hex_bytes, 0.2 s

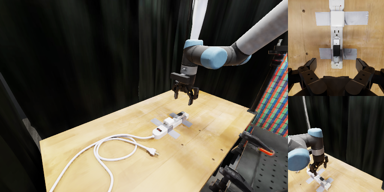R 221 320 588, 0 100 0, -64 0 77, 81. Camera 465, 1 45 89, 100 -3 0

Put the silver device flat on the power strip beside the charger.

8078057F17FB7FB802000
